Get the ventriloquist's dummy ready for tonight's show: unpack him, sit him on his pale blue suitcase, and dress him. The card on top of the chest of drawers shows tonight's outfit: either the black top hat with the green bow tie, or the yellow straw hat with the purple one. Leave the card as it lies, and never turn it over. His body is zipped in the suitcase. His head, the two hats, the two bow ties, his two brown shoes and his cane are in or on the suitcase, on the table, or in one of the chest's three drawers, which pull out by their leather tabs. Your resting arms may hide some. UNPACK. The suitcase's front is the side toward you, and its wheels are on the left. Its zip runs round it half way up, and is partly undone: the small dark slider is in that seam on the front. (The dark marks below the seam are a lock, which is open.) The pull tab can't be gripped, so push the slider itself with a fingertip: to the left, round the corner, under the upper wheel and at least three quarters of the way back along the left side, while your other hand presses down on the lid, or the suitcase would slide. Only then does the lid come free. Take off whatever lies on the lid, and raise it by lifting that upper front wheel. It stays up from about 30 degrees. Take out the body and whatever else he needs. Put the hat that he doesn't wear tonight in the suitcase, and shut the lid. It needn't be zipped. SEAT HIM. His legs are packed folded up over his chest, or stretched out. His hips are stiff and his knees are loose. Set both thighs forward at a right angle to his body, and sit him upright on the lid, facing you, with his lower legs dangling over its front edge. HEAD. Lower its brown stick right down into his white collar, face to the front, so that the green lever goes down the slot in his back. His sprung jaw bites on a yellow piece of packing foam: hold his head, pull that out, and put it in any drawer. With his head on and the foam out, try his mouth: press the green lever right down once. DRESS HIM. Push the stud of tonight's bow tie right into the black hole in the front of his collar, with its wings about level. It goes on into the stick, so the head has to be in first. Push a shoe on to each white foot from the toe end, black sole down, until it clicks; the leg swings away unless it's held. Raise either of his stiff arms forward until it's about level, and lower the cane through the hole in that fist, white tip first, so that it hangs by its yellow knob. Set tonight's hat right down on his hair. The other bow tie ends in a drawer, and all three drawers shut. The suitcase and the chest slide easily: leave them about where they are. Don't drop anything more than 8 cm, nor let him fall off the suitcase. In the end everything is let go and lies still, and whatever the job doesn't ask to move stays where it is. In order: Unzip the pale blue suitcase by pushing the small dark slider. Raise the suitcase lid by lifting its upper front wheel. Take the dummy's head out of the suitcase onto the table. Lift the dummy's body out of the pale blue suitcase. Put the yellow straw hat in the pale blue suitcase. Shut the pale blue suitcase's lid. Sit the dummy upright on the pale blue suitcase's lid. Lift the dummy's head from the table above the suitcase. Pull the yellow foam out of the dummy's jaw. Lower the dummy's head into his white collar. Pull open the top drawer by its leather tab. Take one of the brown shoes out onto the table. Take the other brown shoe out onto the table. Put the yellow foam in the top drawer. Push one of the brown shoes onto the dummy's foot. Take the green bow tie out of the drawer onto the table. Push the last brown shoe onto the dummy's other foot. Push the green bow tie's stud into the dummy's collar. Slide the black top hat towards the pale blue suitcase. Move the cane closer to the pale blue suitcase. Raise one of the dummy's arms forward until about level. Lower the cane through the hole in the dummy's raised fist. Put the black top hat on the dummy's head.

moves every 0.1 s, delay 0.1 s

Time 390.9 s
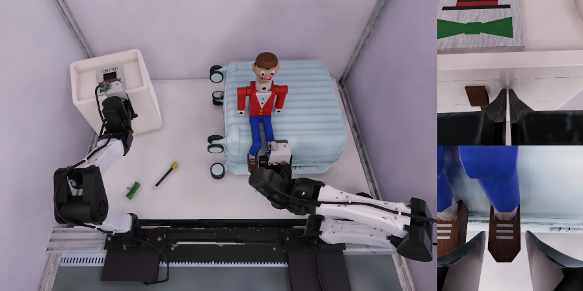C559 R534699351502539592600493501046 L403691414473521594596500528000

R500497476 L505478465501500501500
R490497477499500501539 L490469464495502504500
R482499482498499500539 L474469466488503507500
R462505488495496500528 L459485460477506508500
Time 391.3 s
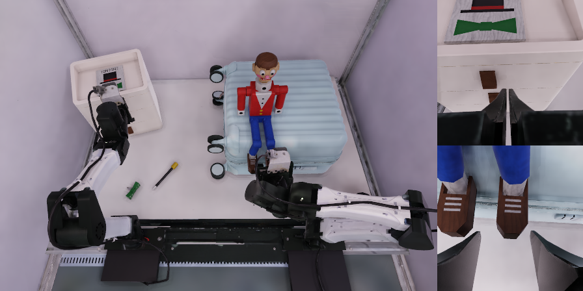C559 R530699343498541591600494505083 L401682403474519595596502526000

R445509492493492500500 L452493454471508507500
R430510494491488502500 L472502463476509505500
R418511494490485505500 L495507476483510502500
R408510494490483509500 L510509490489509501500
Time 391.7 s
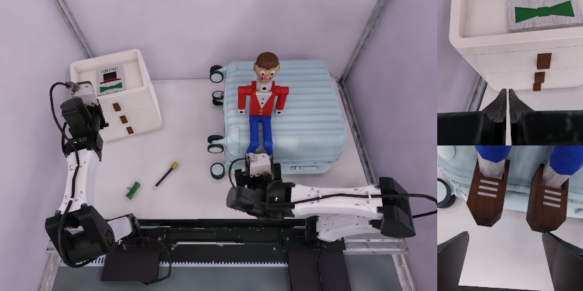C559 R519704342497547588598486511085 L386679393471534589596511526000

R401508496491481512500 L511503497494507500500
R398507497492480512500 L506495500498504501500
R399506497493478512500 L504491502500503501500
R399504498495477511500 L503489503
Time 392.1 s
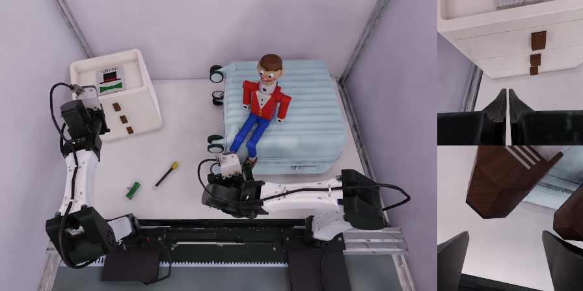C559 R493711342482556581596492527085 L388683391477542588597513520000

R403506498495476510500 L502490503
R405507498497475509500 L501495502
R405507499498474510500
R405506500500473511500
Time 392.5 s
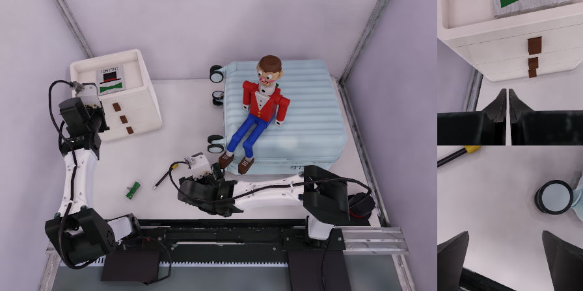C559 R469718342464558573589498546085 L388681392478540589597513518000

R405505499501472511500
R405504499504471512500
R405503499506470513500
R406503498508469514500
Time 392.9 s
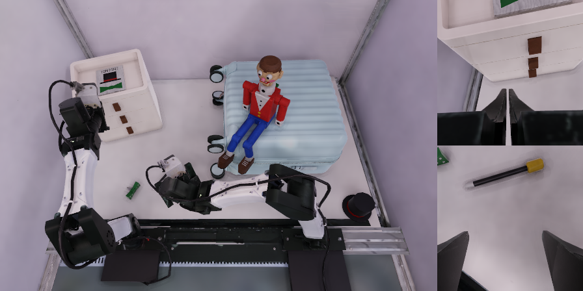C559 R448724343448557564578502562085 L388681392478540589597513518000

R406502498510468515500
R406501497514467517500
R407500496517466518500
R432493494514473515500
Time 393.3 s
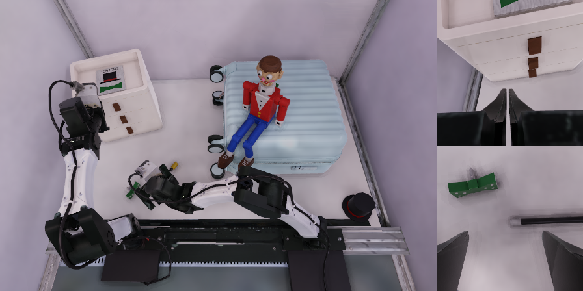C559 R424732345429548552560502580085 L388681392478540589597513518000

R455484493510481513500
R475475494506488510500
R480470496505492511500
R483473497504494509500
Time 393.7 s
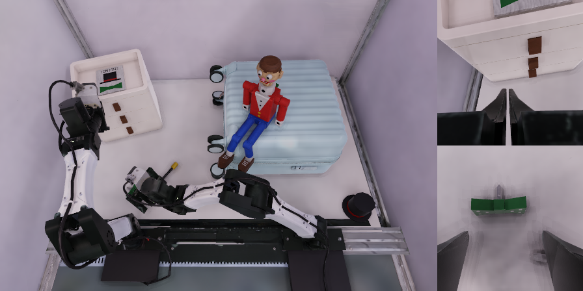C559 R414736344420541543547499588085 L388681392478540589597513518000

R484476498503495508500
R487479498502496507500
R490485499501497505500
R496494499501499503500
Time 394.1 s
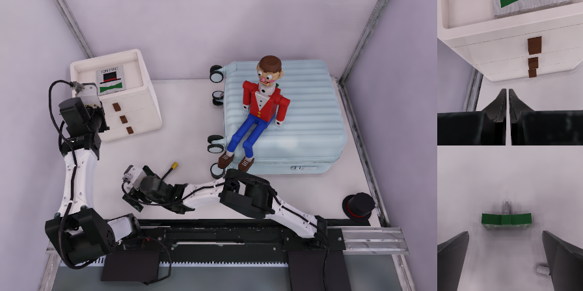C559 R410730343415534541543500590085 L388681392478540589597513518000

hold
hold
R502503500
R502504499
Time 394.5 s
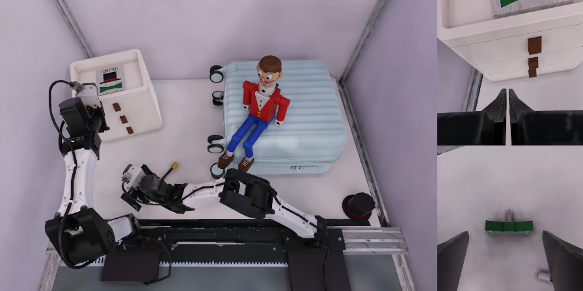C559 R410729343414532540543500590085 L388681392478541589597513518000

R502504499
R502504499
R502504499
R502504499
R502504499
R502504499
R502504500
R502504500
R502503500
R502503500
R501502500
hold
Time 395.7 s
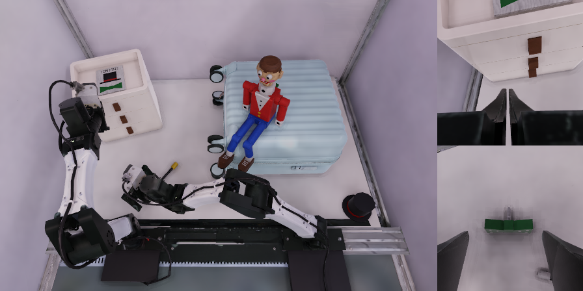C559 R410729343415533540543500590085 L388681392478540589597513518000

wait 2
R498506504499501499500
R495512507499502499500
R494512506
R494510505
R494509505
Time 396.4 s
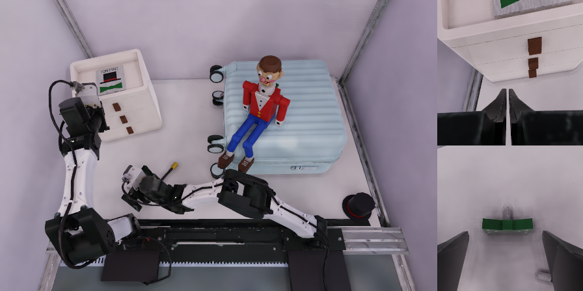C559 R410733344416534541544499590085 L388680392478540589597513518000

R492506506
R489507507
R489511507
R490512507
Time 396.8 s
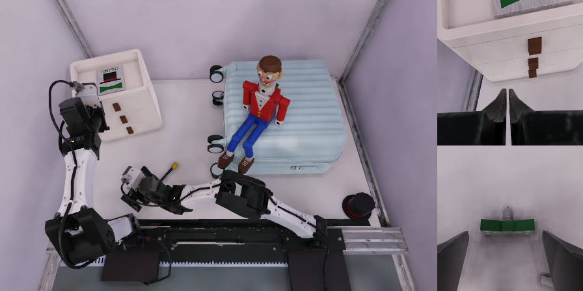C559 R408735345416534541544499590085 L388680392478540589597513518000

R491510507
R492506507
R491504507
R491504506
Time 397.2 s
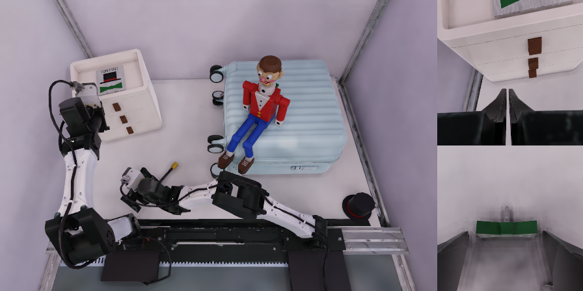C559 R407738346416535542544499590085 L388680392478540589597513518000

R491506506
R494506504
R495505504
R496502503
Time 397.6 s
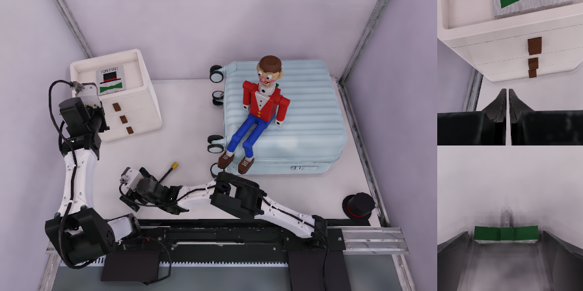C559 R405740346416534542544499590085 L388680392478540589597513518000

R496500503
R496500504
R496500504
R497500503
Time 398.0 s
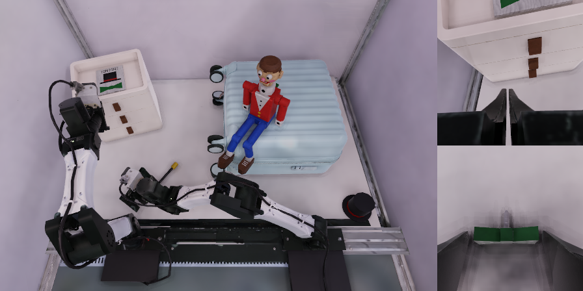C559 R405739347416534542545499589085 L388680392478540589597513518000

R499501501
R500502499
R500502498
R499501498
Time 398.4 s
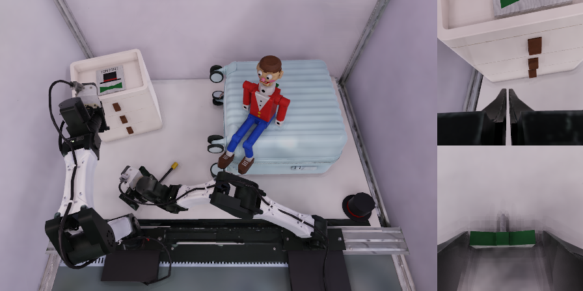C559 R405740348416534543545500589085 L388680392478540589597513518000

R499500498
hold
hold
hold
R500499499501500501460
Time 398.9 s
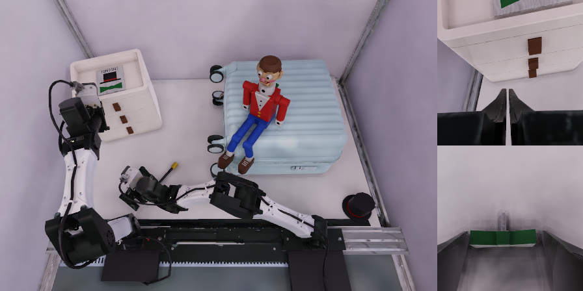C559 R405740348416534542545500589085 L388680392478540589597513518000

R500499499501500501460
R500499499501500501460
R500499500500500501460
R500499500500500501460
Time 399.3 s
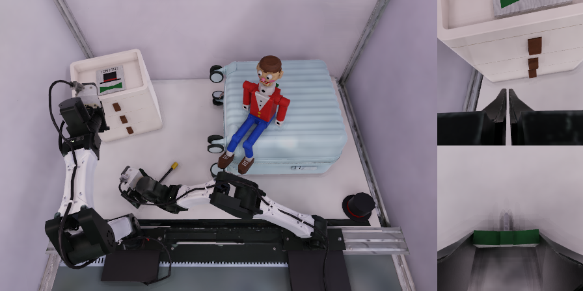C559 R405740348416534542545500589066 L388680392478540589597513518000

R500499500500500501460
hold
hold
hold
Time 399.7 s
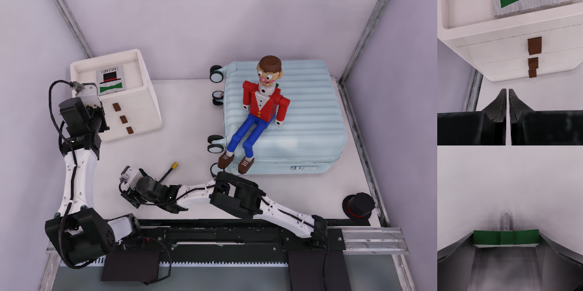C559 R404740348416534542545500589066 L388681392478540589597513518000

hold
R501502500
R501502500
R501502500
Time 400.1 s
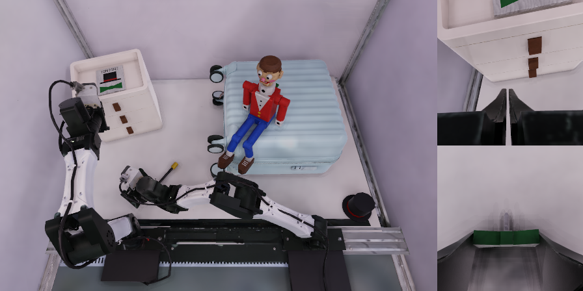C559 R404739348416533542545500589066 L388681392478540589597513518000

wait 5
R502494499
R504488498
R509468501500502500490 L505492505501503500540
R513449504500504500490 L511485510502506499540
R520430511499507499490 L525471522505513497540
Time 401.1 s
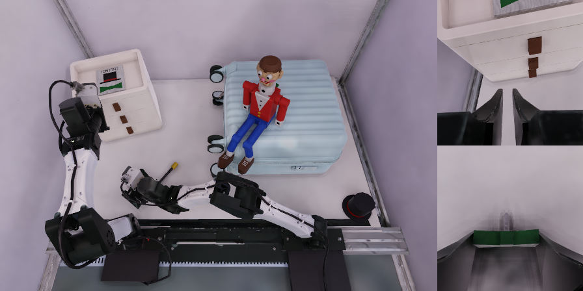C559 R406740347416534542545500589066 L389681392478541589597513518023

R522411518500511502490 L538456532509519496540
R529403526500514503490 L551447538511525494540
R537408531500517502490 L558448538511528493528
R546421532499518499490 L563455536510530491507
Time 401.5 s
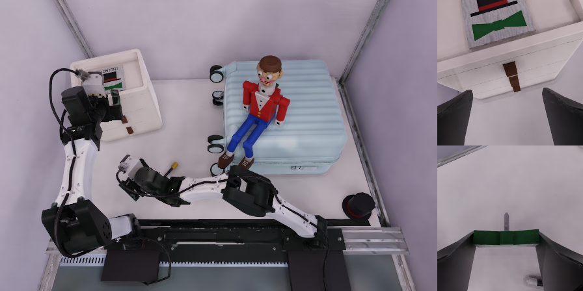C559 R410719350418533547551502586066 L398673401494536593599510503081

R552433530498519497490 L567458533509531491500
R557441527498519496490 L570459529509532490500
R560443524498520496490 L573456527510533490500
R564443523498520496490 L575456522511534490500
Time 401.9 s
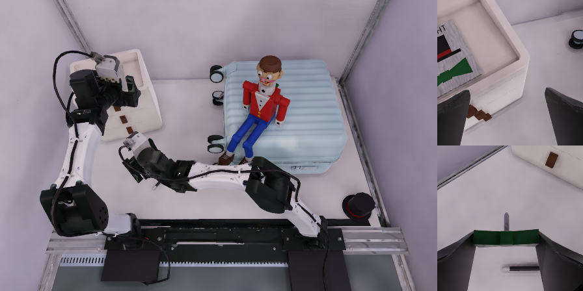C559 R423698359428534560565503576066 L419666413527531591596501472085

R567442522498520497490 L576457518511535490500
R571444520498520497490 L578459512510536490500
R574447519499520497490 L578459508510536491500
R576452516499520496490 L580461501509537491500
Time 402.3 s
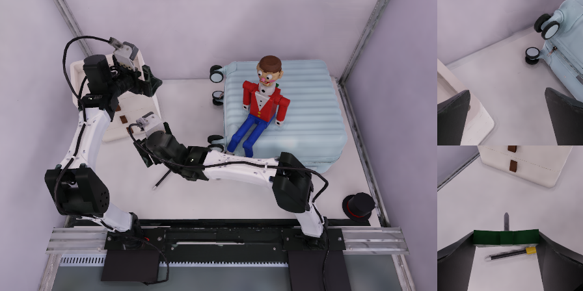C559 R437683364437535570575505566066 L438660418553523582584496446085

R578455513499520496490 L580464495509538491500
R580459511499520496490 L579468489508540491500
R582462509499520496490 L577471484507540491500
R584464506500520496490 L575475478507541492500
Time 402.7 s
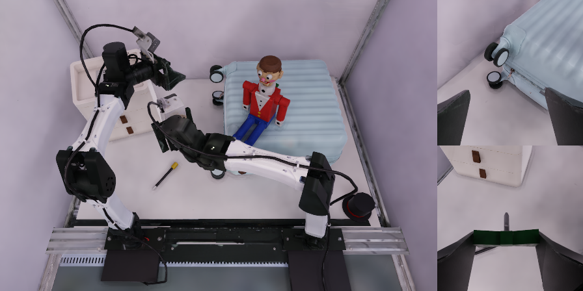C559 R455669368449535579585505552066 L461655420579514559560494420085

R585466505500521496490 L574477472506541492500
R586469502500521495490 L570481466506541493500
R587471501500521495490 L567483462506541494500
R588475499500521495490 L562488458505541495500
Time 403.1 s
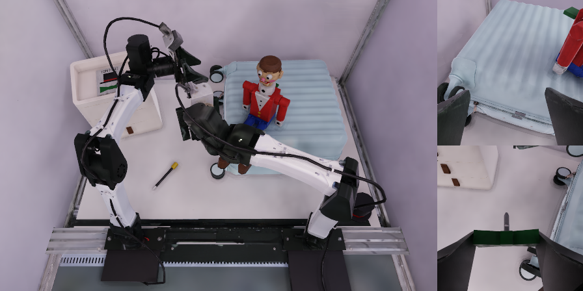C559 R479657370465535587593506535066 L486653413598505521521495402085

R589476497500520495490 L559492455505541495500
R590479495500521495490 L556497452504540496500
R590481493500521494490 L555501450503539497500
R590484495500522494490 L536497462503528498500
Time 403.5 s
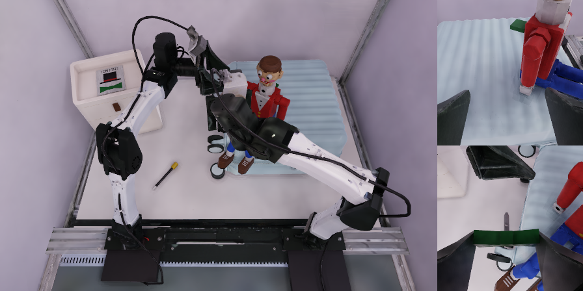C559 R501648370480533592598506519066 L505655402599501484484499401085

R590486498500522493490 L517493474502518498500
R567492499500517493490 L500489486501509499500
R544497497499511493490 L494487493501504499500
R522502495499506494490 L494489496
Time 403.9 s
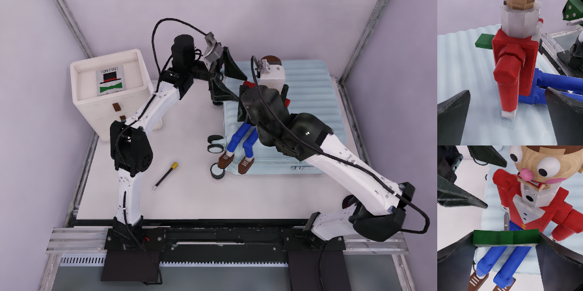C559 R520643371496532595600505503066 L512656396595500469469501405085

R514503496498503494490 L494490497
R513502496499503495490 L495490498
R512501496499503496490 L496492499
R511500497500503496490 L497496499
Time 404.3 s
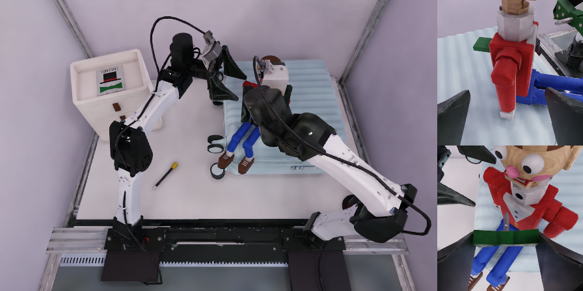C559 R521645370498534594600502502066 L511654395595499468468502405085

R509499498500502498490
R506497498
R503496499
R502496499
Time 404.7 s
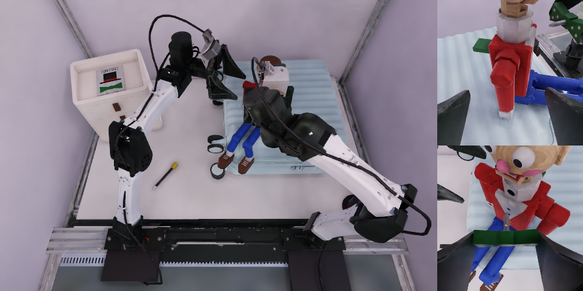C559 R523645370500535594600499500066 L510654395595500468468500405085

R501496500
R500497500
R499497500
R498498500
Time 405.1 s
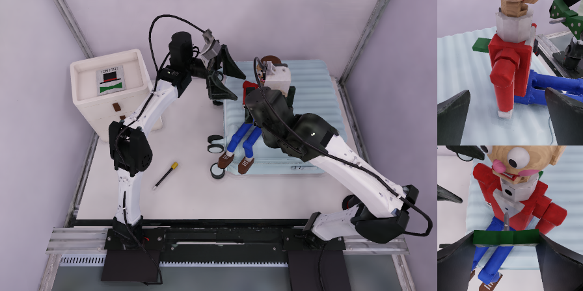C559 R524645369500534594600500500066 L510654395595500468468500405085

R498498501
R499498501
hold
hold
R498500500
R498500500
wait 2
L504500498
L507499497501501500500
L514499493501503500500
L520499491501503500500
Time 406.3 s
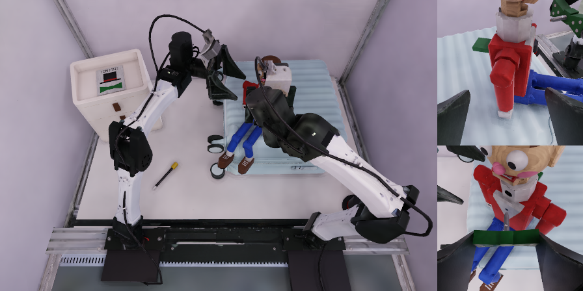C559 R524644369500534594600500500066 L510654395595500468468499405085

L519499493501503499500
L523503493501503499500
L522506496500503500500
L522507498
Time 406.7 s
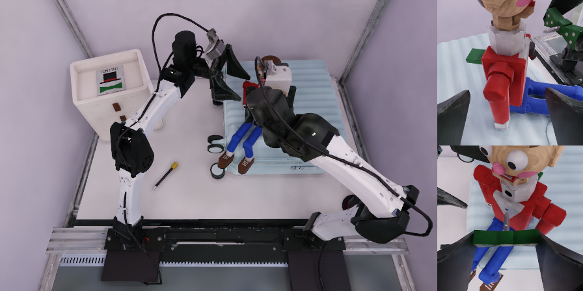C559 R524644369500534594600500500066 L514651392594499465465501406085

L519508500
L518509500499501501500
L517510501499502501500
L517510501
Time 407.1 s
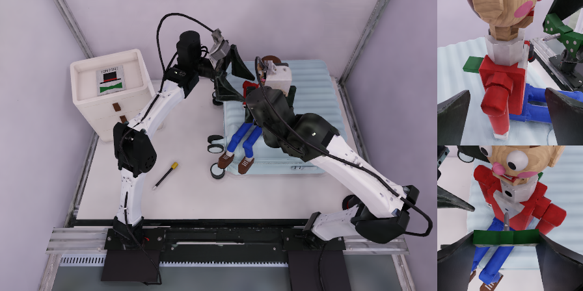C559 R524644369500534594600501500066 L517650390593499463463501407085

L518511500
L519512498499502500500
L517510500
L514510501
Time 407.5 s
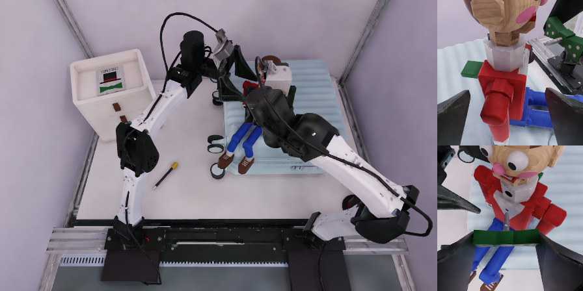C559 R524644369500534594600501500066 L519650389592499462462501408085

L512511503
L510511504
L510512504
L510512504
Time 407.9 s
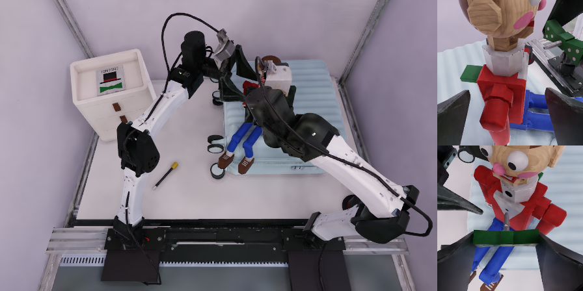C559 R524644369500534594600501500066 L520650389592499462462502408085

L510511503
L507506502
L503499500
L499494499
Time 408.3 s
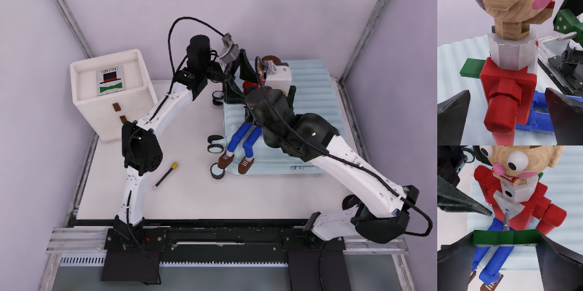C559 R524644369500534594600501500066 L523655390592499461461499408085

L498493499
L498494499
L498495499
L498496499
